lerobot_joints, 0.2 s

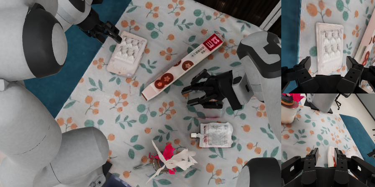R joints 32 17 -14 -130 57 106 125, 360 47 133, -51 64 -57, 36 76 53, 35. L joints 50 16 -19 -137 -37 131 6, 424 383 74, 9 -57 -82, 13 -81 58, 75. Camera 55 52 1091, 24 13 -96, 49 -87 0
{"right_j1.pos": 31.6, "right_j2.pos": 17.1, "right_j3.pos": -14.1, "right_j4.pos": -129.9, "right_j5.pos": 57.0, "right_j6.pos": 105.7, "right_j7.pos": 125.4, "right_grip.pos": 41, "left_j1.pos": 49.9, "left_j2.pos": 15.6, "left_j3.pos": -19.3, "left_j4.pos": -136.8, "left_j5.pos": -37.3, "left_j6.pos": 131.0, "left_j7.pos": 6.3, "left_grip.pos": 88}

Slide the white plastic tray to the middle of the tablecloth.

{"right_j1.pos": 32.5, "right_j2.pos": 20.2, "right_j3.pos": -12.7, "right_j4.pos": -122.3, "right_j5.pos": 53.8, "right_j6.pos": 105.8, "right_j7.pos": 122.2, "right_grip.pos": 41, "left_j1.pos": 49.9, "left_j2.pos": 15.6, "left_j3.pos": -19.3, "left_j4.pos": -136.8, "left_j5.pos": -37.2, "left_j6.pos": 130.8, "left_j7.pos": 6.3, "left_grip.pos": 88}
